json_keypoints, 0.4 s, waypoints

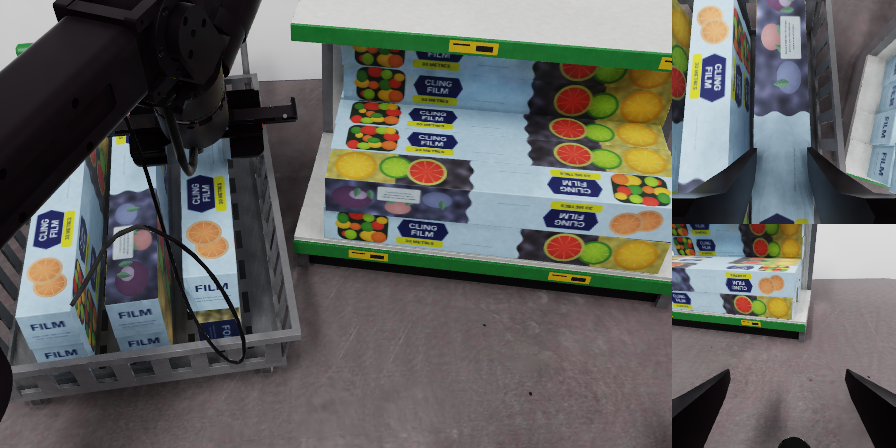R 240 -314 111, 97 -4 -26, -4 -100 -1, 92. L 526 97 155, 54 4 -84, 6 -100 -1, 37. Camera -48 18 617, 71 -6 -70, -8 -100 0
{"right": {"points": [124.4, -309.6, 142.0, 242.4, -258.1, 111.4, 238.0, -369.6, 110.3]}, "left": {"points": [461.8, 91.9, 255.8, 528.2, 68.4, 154.6, 524.6, 124.9, 155.0]}}

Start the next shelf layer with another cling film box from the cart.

{"right": {"points": [124.4, -309.5, 142.2, 242.4, -258.0, 111.6, 238.0, -369.5, 110.5]}, "left": {"points": [443.4, 89.6, 282.3, 509.1, 84.5, 181.5, 507.8, 104.5, 181.7]}}
